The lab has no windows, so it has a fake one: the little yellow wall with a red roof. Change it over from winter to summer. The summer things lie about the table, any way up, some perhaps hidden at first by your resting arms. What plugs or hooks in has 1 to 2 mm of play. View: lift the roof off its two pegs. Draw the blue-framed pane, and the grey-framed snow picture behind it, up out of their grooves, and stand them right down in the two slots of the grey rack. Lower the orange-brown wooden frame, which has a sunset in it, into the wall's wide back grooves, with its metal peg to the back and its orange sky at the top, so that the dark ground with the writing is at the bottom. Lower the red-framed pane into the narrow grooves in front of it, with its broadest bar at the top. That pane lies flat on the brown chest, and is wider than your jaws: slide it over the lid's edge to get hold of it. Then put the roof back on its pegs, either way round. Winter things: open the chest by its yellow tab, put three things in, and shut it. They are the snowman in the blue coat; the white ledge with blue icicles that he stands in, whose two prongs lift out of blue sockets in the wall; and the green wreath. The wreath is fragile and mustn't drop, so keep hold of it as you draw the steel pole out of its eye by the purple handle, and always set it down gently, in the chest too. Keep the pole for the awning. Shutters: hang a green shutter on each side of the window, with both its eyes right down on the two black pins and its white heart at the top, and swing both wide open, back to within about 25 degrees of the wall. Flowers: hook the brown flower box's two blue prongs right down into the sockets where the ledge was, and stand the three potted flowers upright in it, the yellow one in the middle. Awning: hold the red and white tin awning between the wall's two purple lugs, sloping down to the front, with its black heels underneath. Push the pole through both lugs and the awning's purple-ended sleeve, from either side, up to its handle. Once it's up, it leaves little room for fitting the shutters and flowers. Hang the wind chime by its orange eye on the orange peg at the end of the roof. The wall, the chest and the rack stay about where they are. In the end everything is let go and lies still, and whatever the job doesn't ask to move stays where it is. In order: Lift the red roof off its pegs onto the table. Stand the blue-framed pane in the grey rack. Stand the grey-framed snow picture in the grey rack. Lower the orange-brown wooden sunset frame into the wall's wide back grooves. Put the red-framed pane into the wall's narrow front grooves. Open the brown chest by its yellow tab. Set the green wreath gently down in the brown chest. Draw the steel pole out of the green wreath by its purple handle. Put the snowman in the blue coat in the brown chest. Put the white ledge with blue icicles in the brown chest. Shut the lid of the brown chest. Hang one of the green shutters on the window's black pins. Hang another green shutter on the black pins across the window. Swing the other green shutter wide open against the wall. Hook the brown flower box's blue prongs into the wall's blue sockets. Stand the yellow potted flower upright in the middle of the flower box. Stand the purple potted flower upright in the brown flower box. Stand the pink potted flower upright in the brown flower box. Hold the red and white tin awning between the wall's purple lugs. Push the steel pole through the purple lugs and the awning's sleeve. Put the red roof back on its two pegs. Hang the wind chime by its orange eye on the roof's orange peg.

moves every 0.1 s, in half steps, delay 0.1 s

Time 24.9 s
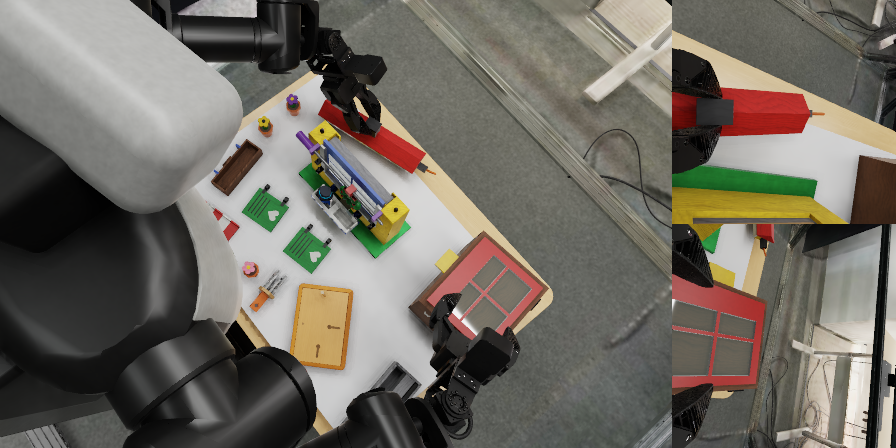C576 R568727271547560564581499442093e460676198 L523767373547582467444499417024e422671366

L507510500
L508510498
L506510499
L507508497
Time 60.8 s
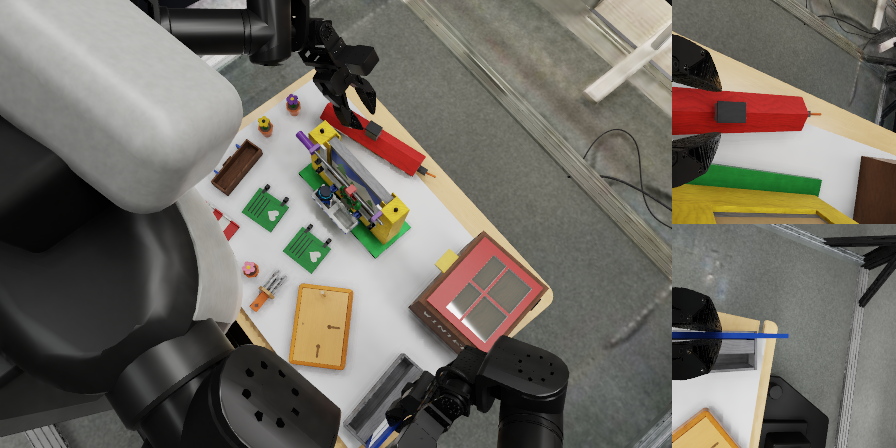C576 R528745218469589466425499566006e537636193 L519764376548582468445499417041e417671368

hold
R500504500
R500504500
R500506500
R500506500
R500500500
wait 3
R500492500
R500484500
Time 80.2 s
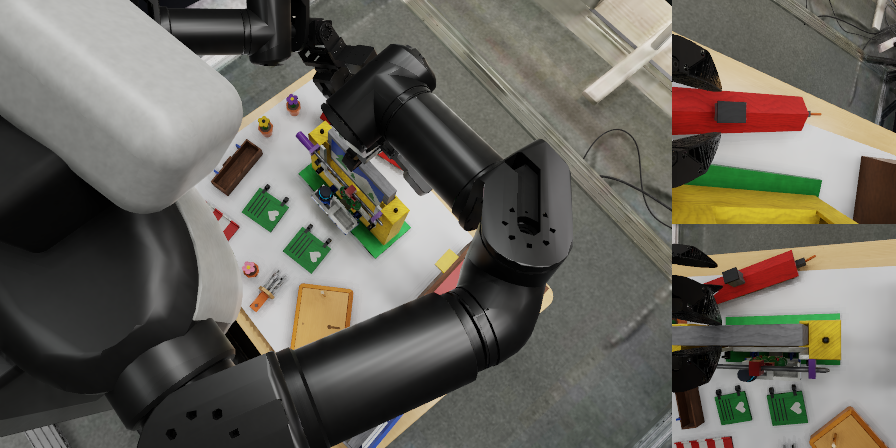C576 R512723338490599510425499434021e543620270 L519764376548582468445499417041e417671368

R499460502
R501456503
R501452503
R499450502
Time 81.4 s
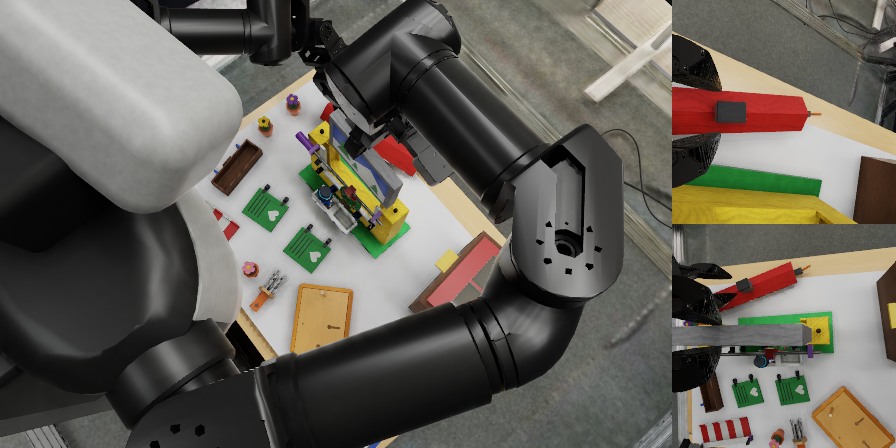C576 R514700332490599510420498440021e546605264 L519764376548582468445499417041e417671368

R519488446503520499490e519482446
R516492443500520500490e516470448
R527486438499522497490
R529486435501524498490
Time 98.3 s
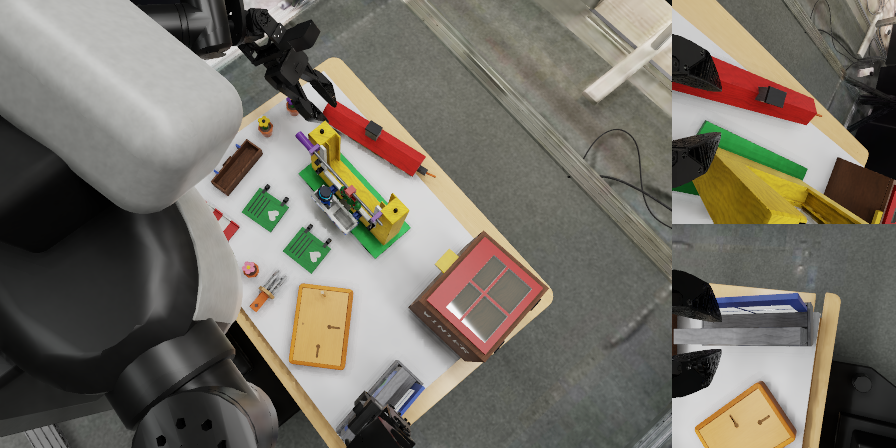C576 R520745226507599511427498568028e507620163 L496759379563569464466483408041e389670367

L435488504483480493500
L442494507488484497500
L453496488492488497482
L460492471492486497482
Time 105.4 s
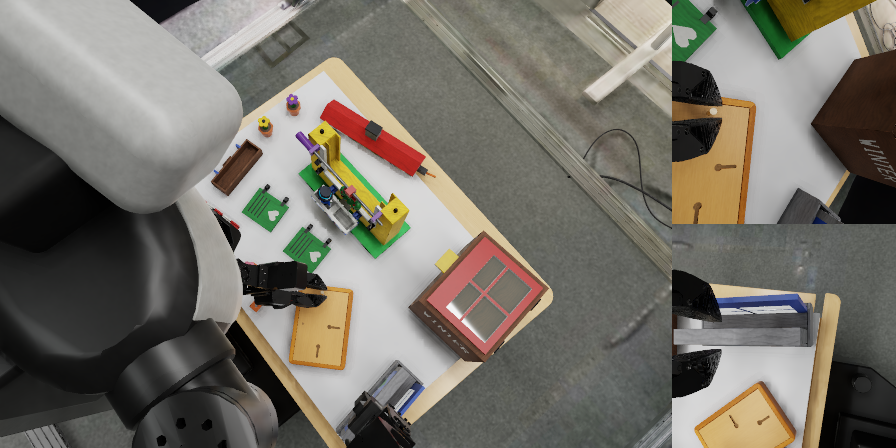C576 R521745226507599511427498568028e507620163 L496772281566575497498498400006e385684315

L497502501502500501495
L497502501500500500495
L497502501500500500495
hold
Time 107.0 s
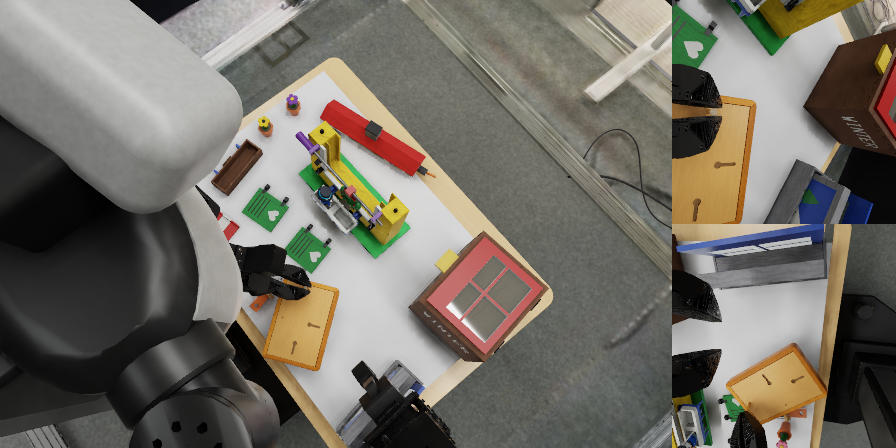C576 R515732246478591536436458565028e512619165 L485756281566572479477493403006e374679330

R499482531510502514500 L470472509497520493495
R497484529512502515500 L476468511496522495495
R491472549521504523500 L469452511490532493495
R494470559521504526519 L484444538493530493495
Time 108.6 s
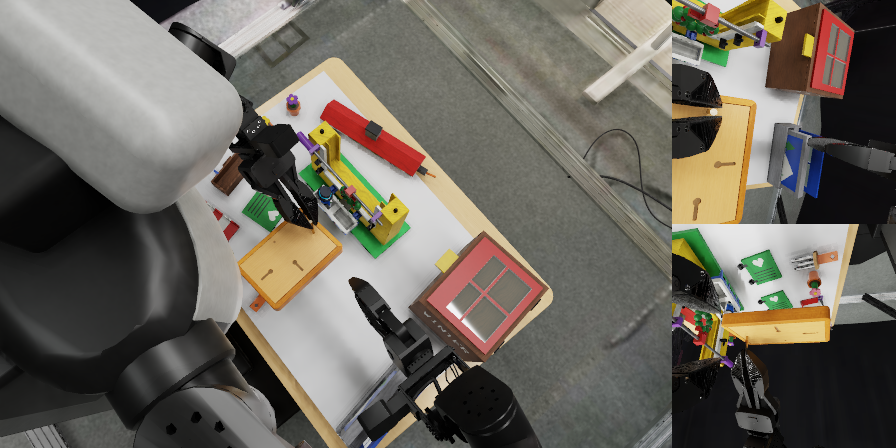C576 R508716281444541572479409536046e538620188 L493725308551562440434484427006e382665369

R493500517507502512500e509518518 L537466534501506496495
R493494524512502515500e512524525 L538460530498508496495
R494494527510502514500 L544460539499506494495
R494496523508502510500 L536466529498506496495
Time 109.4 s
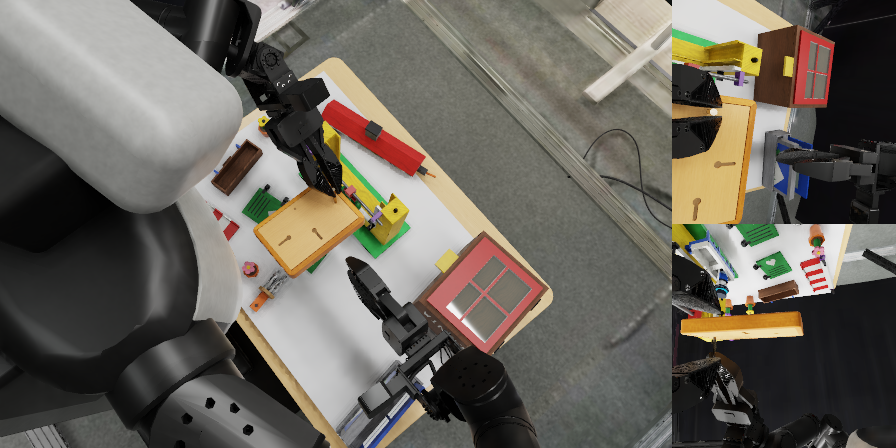C576 R506715288440526576492404526046e543625197 L503716319547561436428484432006e390663375

R499498509504500505500 L518482509498504496495
R500498507504500505500 L514482507
R501498506 L513486509
R501500506502502504500 L513484506
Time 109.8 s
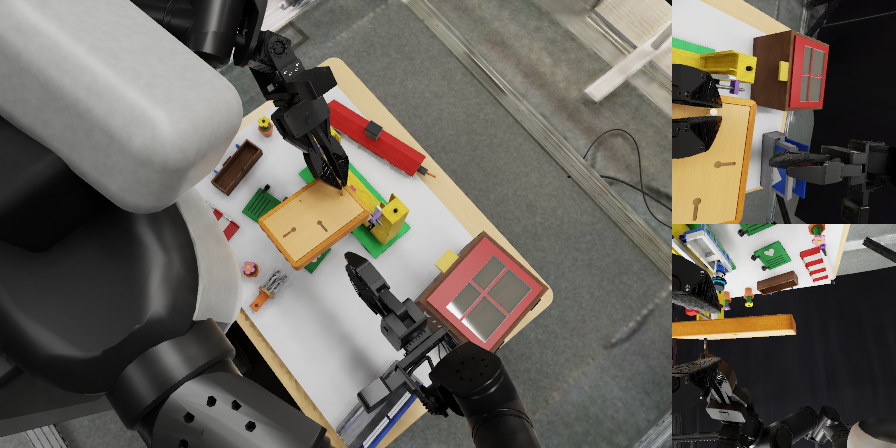C576 R506714290439522577495403524046e544626199 L505714321547560435427485433006e393663376

R502498508 L513484506498502499495
R501500506 L512486503
L509490501
L505492496
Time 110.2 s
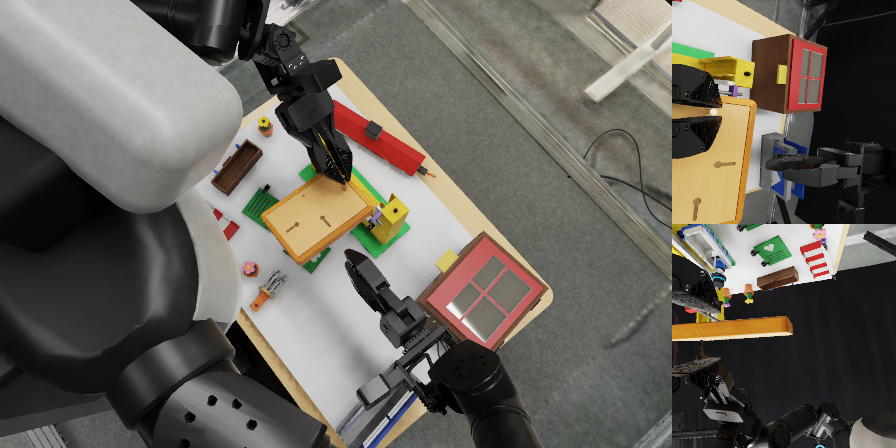C576 R506714291440520577497403523046e544627200 L506713323546560435427484434006e394663376

L505492496
L505492496
L503492495
L503492495
L503492495
L503492495
L503492495
L504494498
L503496499
hold
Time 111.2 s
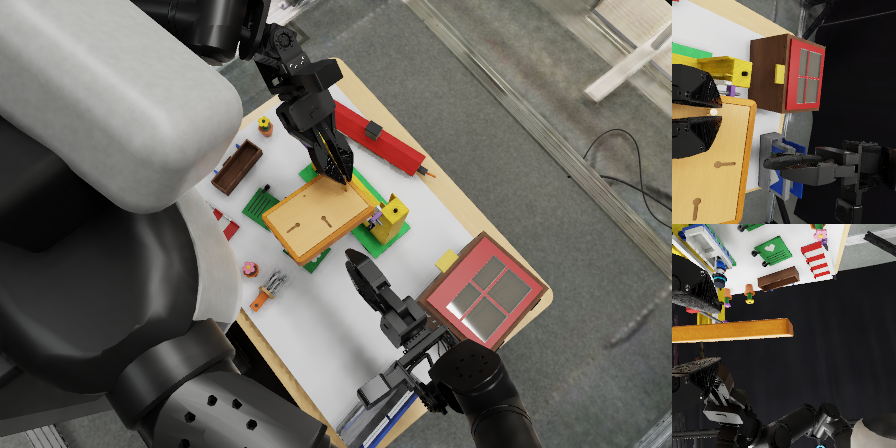C576 R506714291440520577497403523046e545628201 L506712322546560434427484434006e394663376

hold
R497508505507498497500
R494518508509498494500
R482518517505498496500
R476510525
R479504524
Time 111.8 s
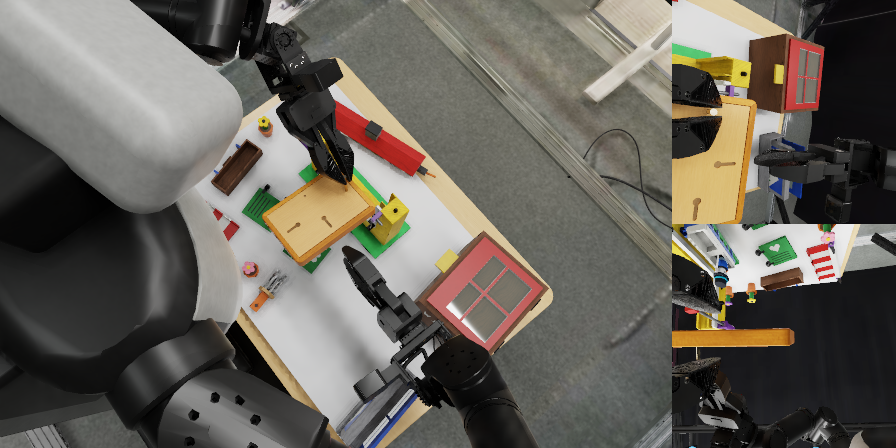C576 R504717295440519578493402519046e545630203 L507712322546559434427484434006e394663376

R481502518
R483502515
R484500513
R487500513
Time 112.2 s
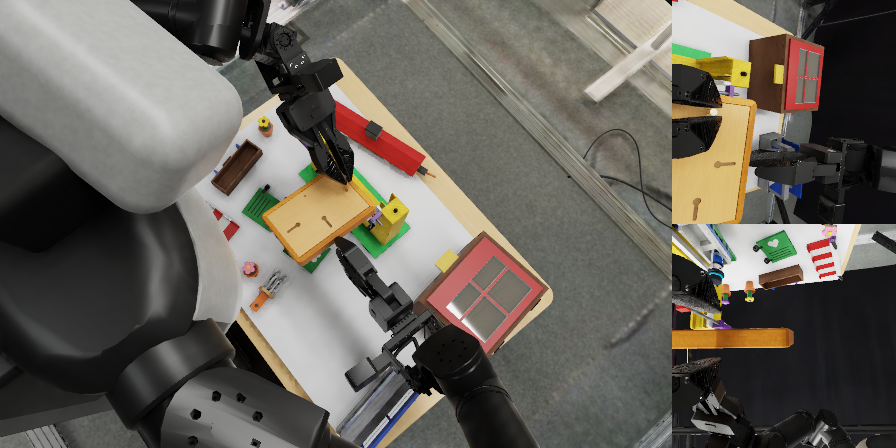C576 R501718298440519577494402519046e546631206 L507712322546559434427484434006e394663376

R488500511
R491500506
R491500506
R491500511
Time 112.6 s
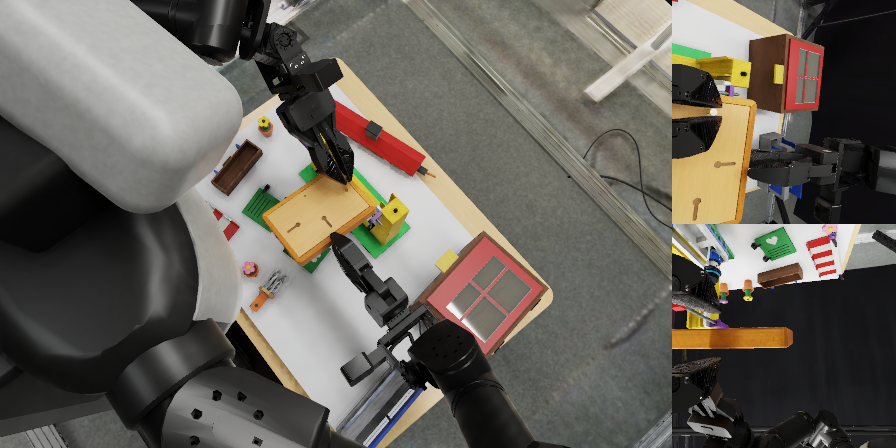C576 R499719300440519577494402519046e546632207 L507712322546559434427484434006e394663376

R491498511
R492498504500500500483
R494498501500500500483
R497498501502500501488
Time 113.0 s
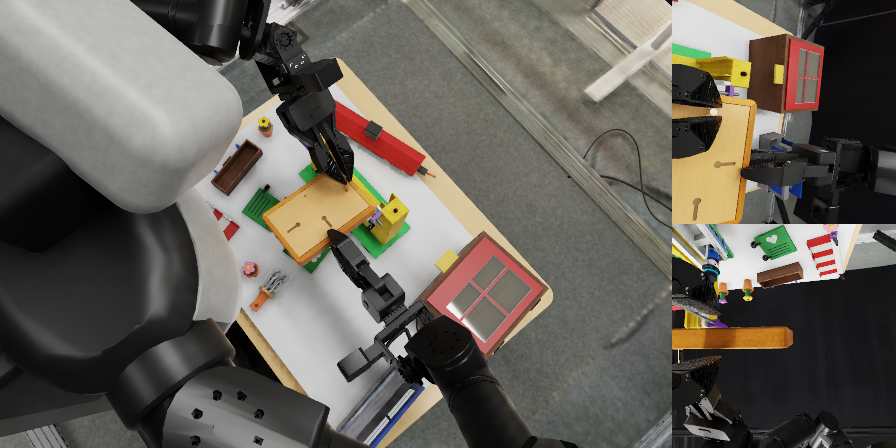C576 R498719301440519577493402519033e546633208 L507712322546559434427484434006e394663376

hold
hold
hold
hold
R500498500500500500470
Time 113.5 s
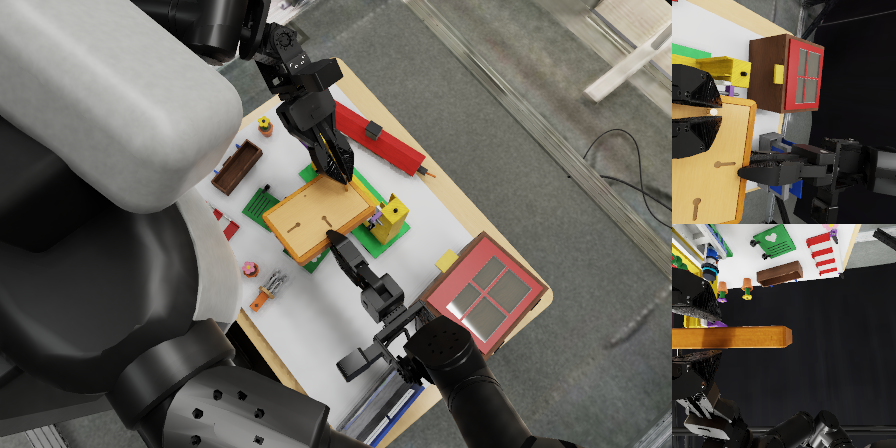C576 R498719301440519578494402519030e546633208 L507712322546559434427484434006e394663376

R500498500500500500470
R501500498500500500480
R501500498498500499480
R501500498498500499480
hold
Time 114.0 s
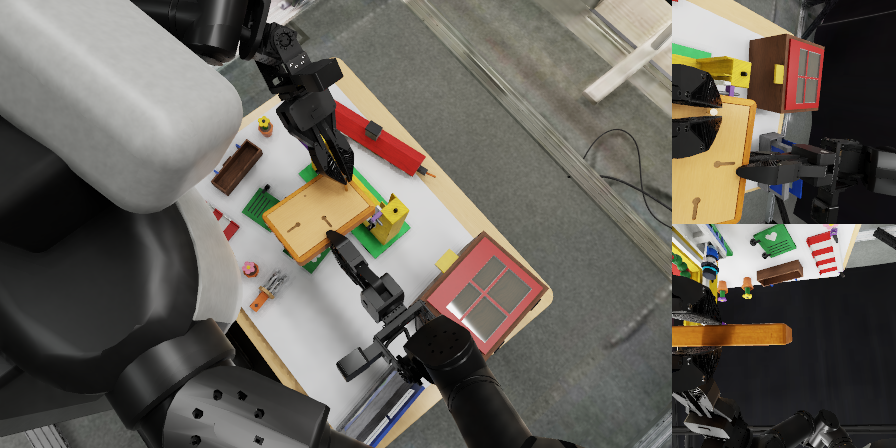C576 R498718301440519578494402519021e546633208 L507712322546559434427484434006e394663376

hold
hold
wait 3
L500500500500502500518
L500500500500502500518
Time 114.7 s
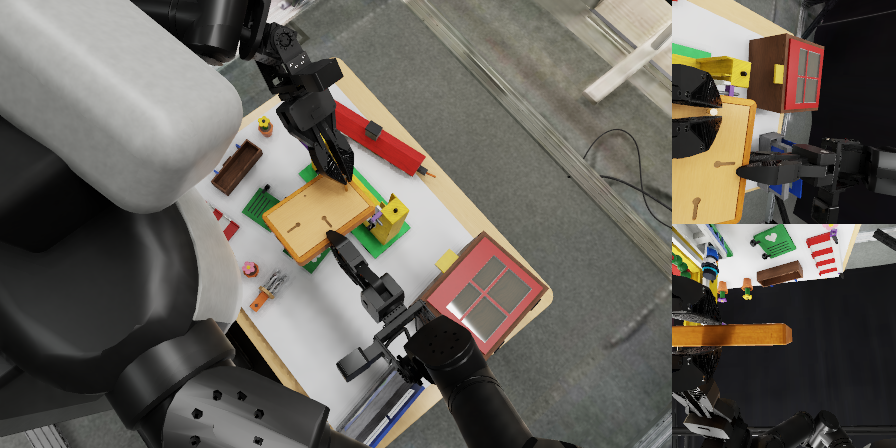C576 R498718301440519577493402519021e546633208 L507712322546559434426484434008e394663376

L500502500500500500514
R501498503 L497506501502500501506
L496506499
L496506499
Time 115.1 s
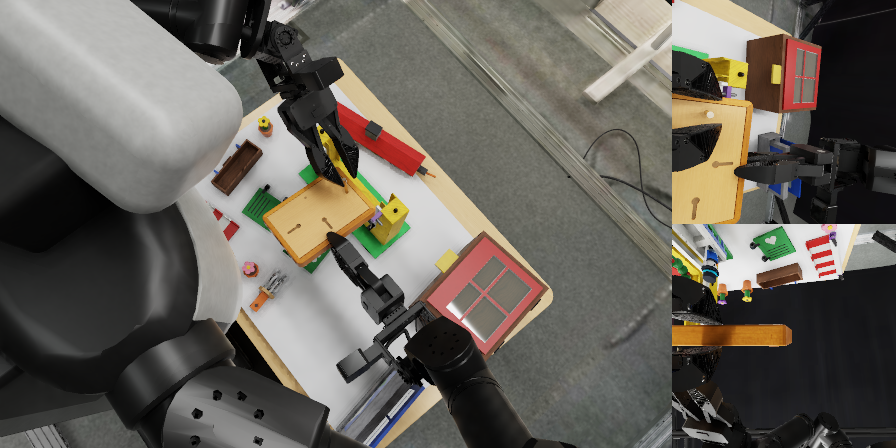C576 R498719300440520577493402520021e546633207 L507711322546559434426485435023e395663377

R498496503 L497508501
R498496503 L496508502
L496506502
L497506501
L497506501
L497506501
L497506501
L497506501
L497506501
L497504501
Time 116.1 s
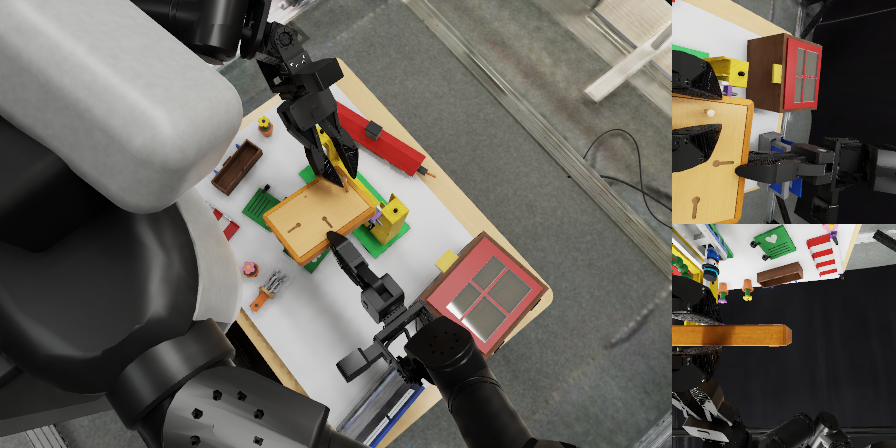C576 R498718301440519578493402519021e546633207 L507712322546559434426485435023e394662377

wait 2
L486488517
L475472534
L469470547
L464474546
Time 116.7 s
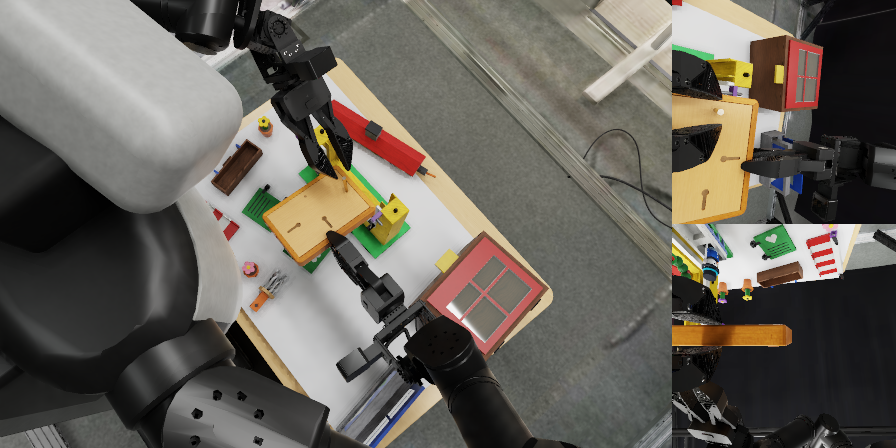C576 R498718301440519577493402519021e546632207 L503707327546559434426485435023e390658379

R503498507494504501490 L455502542
R506494513487510501490 L447526539
R507490512490510501490 L455530528
R510488514490510501490 L456532530
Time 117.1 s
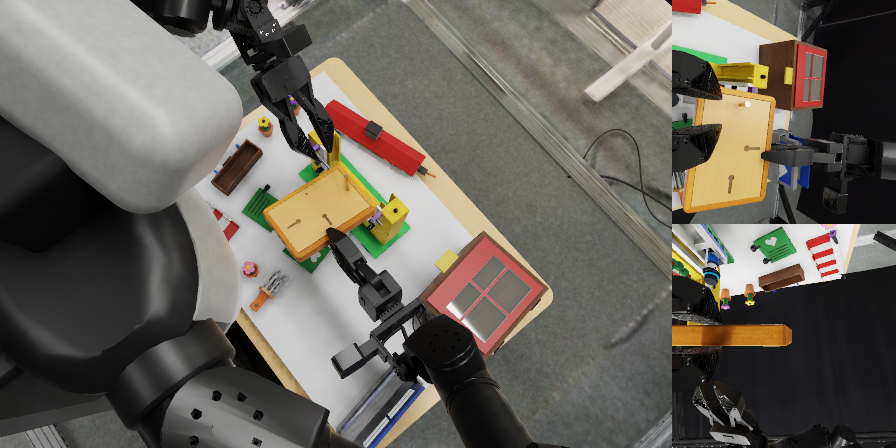C576 R498718303443523579496403525021e546631205 L494710334546559434426485435023e381652381

R511490517484512499490 L449532533
R511486519484514499490 L440542539
R509488516490510501490 L459530525
R508488513490510501490 L461530527
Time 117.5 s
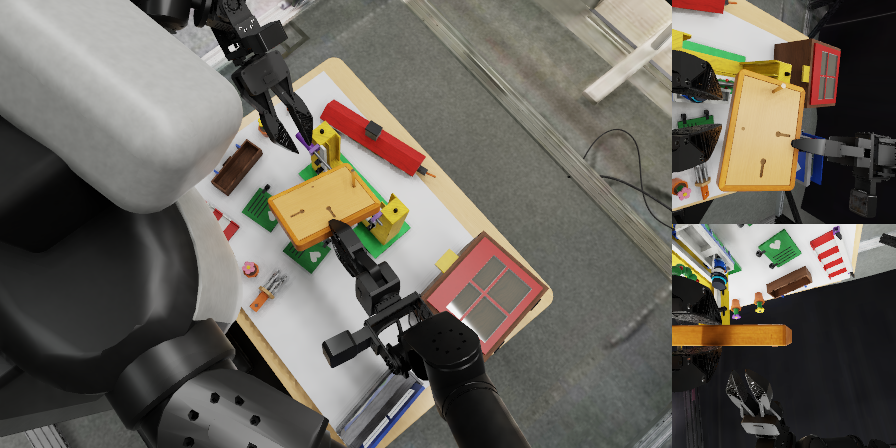C576 R499716306450532580499407536021e545628202 L485716340546559434426485435023e374646381

R511490517486512500490 L453532531
R510484521483514501490 L440542539
R509488516490510501490 L459530525
R508484517488512499490 L459530525e483490493
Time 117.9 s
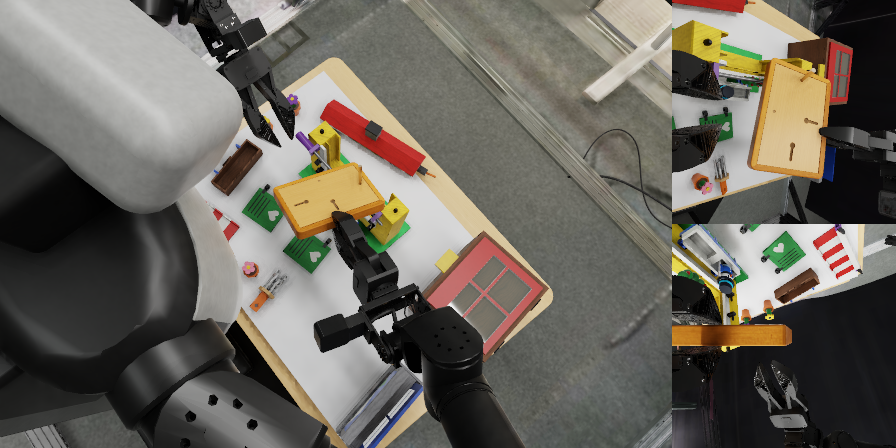C576 R500714309456540581503411545021e544626199 L476722346546559434426485434023e370642380

R513488523477518499490 L451530530
R507482519487512501490 L461528527
R506480521486512500490 L482512512
R513486523476520501490 L496500502
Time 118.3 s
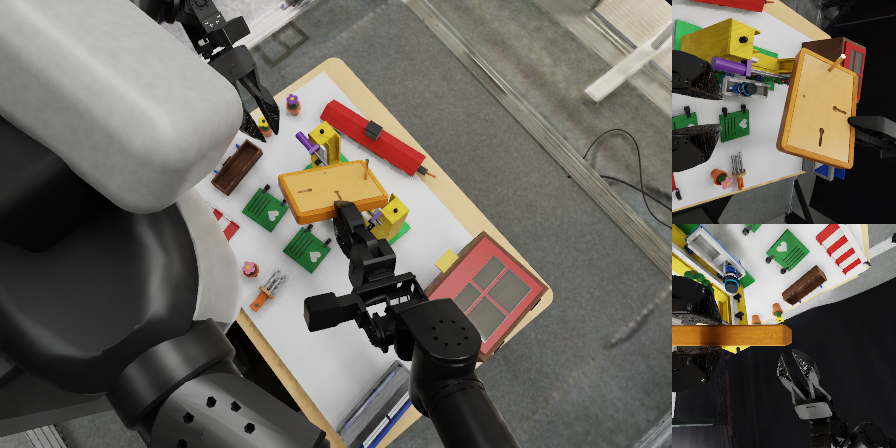C576 R503714313466552578509419558021e544625198 L470726349546559434426485435023e368641380

R509472533476522503490
R508476532474522502490
R504474534476518501490
R502472533476518501490
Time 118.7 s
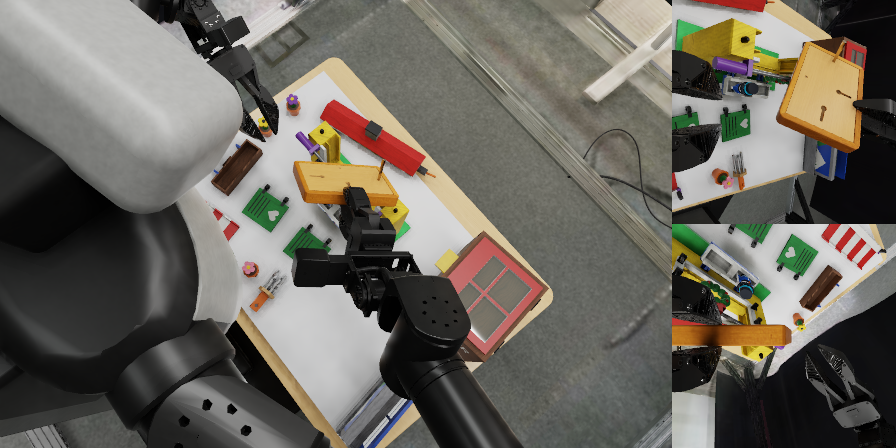C576 R505711318478567571522433571021e546624203 L470726349546560434426485435023e368640380

R507474533476520501490e520506557
R501472534474518502490e521510569
R499476533474518502490
R500476536477518502490
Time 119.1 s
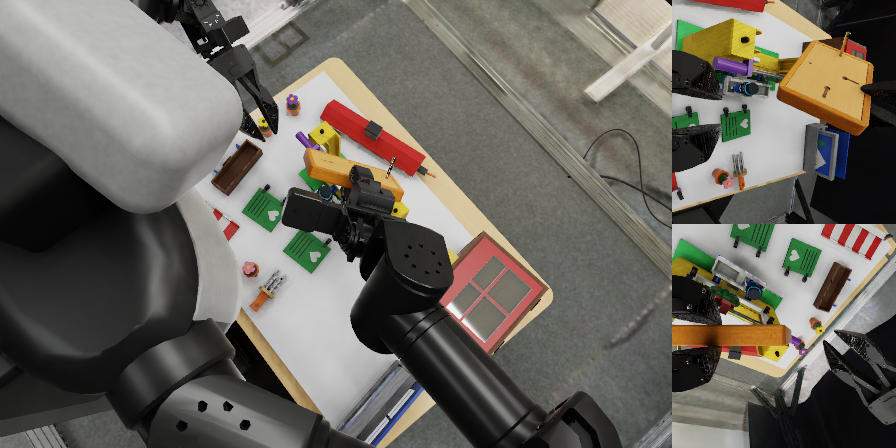C576 R508707324488581558535449578021e550625217 L470726349546560434426485435023e368640380

R501476534476520503490
R504476537474520502490
R508476539476520501490
R508478539474522502490
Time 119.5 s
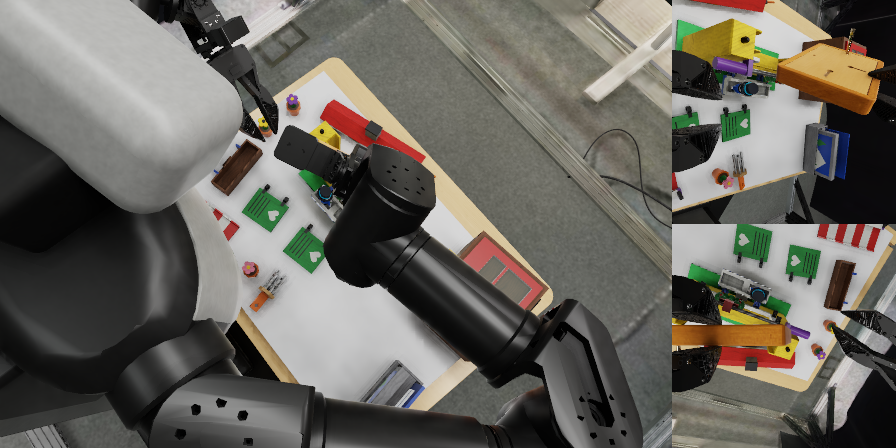C576 R509703330495591542548465581021e551626238 L470726349546560434426485435023e368640380

R506480538474522502490
R508478539476522503490
R503486524486512503490
R511488524486514500490
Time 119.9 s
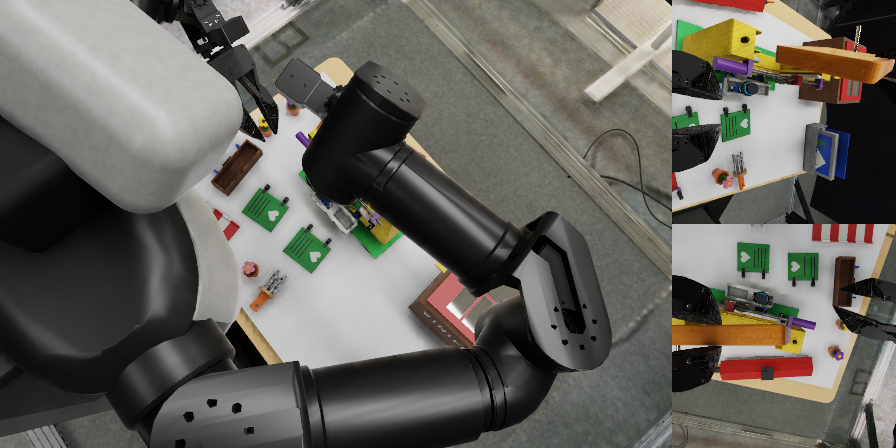C576 R510700336498596527559479578021e548626257 L470726349546560434426485435023e368640380

R512494518476520501490
R506490523487514501490e483468551
R509498516488512499490
R514506512483516501490
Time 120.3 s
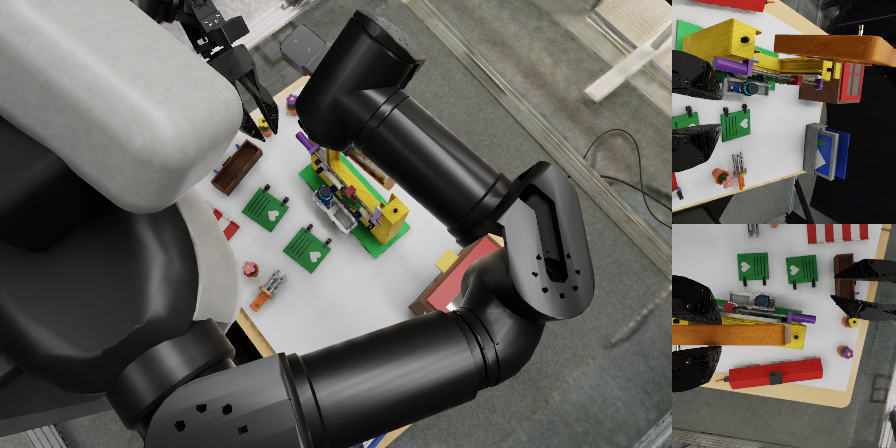C576 R511700338500599515567490573021e544622268 L470726349546560434426485435023e368640380

R508508513483514501490
R512508511487512498490
R508510506487512498490
R509510504487512498490e481474533
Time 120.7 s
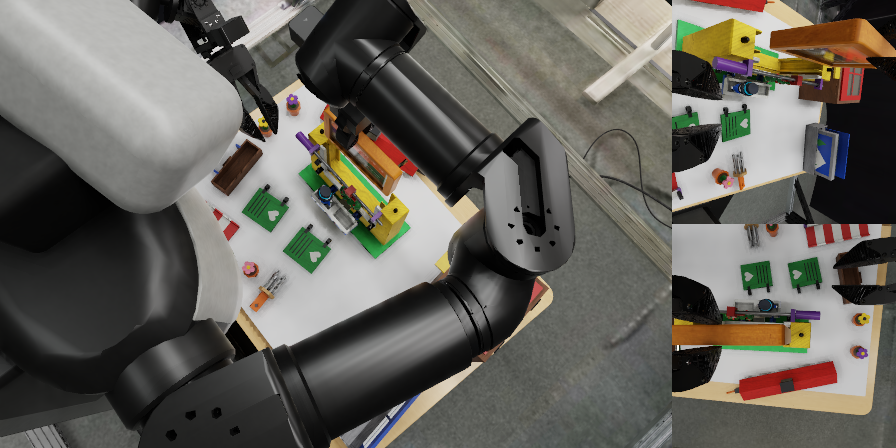C576 R511703339499600503573498568021e540618275 L470726349546560434426485435023e368640380

R509506504493508500490
R509500504
R507498500
R507498500
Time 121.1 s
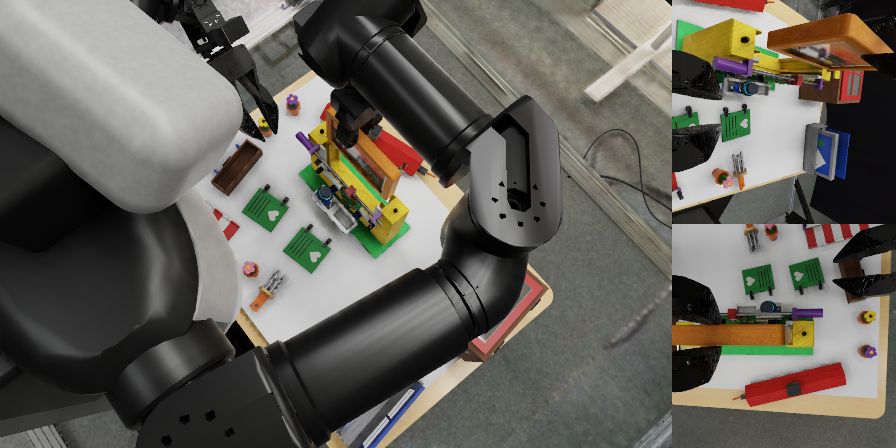C576 R511703340499600500575500566021e538616278 L470726349546560434426485435023e368640380

R507498500
R506498499
R506498499
R504498501e499488502
R504498501e499488502
R511498502
R506498502
R506498502
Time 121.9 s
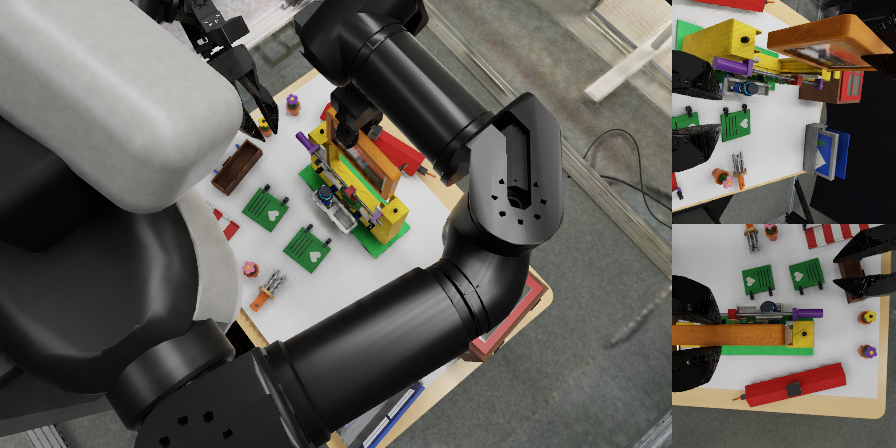C576 R511703340499600500576500566021e538615278 L470726349546560434426485435023e368640380

R506498502
R506498502
R504498501
R504498501
R504498501
R504498501
R504498501
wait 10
R500506500
R498512499
R497512498
R495516497e496480507
R496518499e496474507
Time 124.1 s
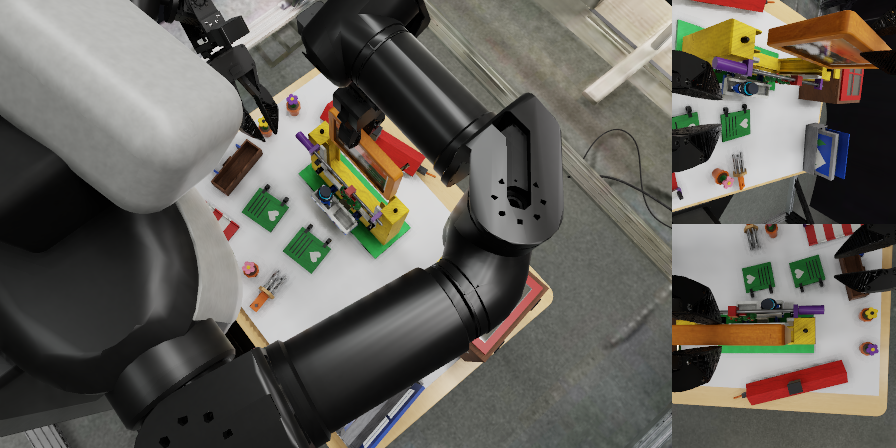C576 R510706340498600500576501565021e538614278 L470726349546560434426485435023e368640380

R507508500
R502506501
R497506501
R497506501e496476507
